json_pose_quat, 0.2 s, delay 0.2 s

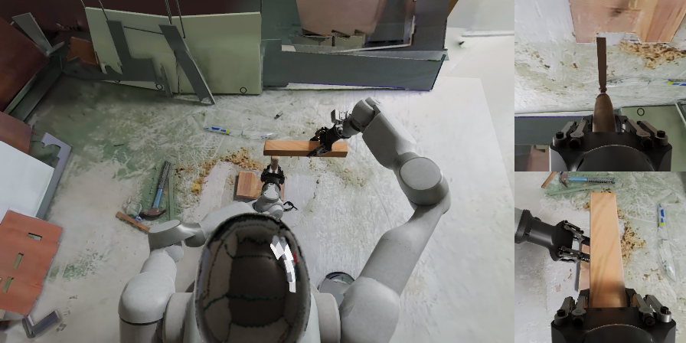R 617 -181 354, 0 50 -87, 100 0 0, 44. L 607 -58 219, 82 -7 -57, 7 100 -2, 31. Camera -11 1 1506, 42 1 -91, 5 -100 2
{"right": {"position": [0.617, -0.181, 0.354], "rotation": [0.185, -0.683, -0.682, -0.182], "gripper": 0.044}, "left": {"position": [0.607, -0.058, 0.219], "rotation": [0.463, 0.027, 0.886, -0.024], "gripper": 0.031}}

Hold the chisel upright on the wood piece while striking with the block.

{"right": {"gripper": 0.000}, "left": {"position": [0.615, -0.062, 0.206], "rotation": [0.470, 0.028, 0.882, -0.018], "gripper": 0.000}}
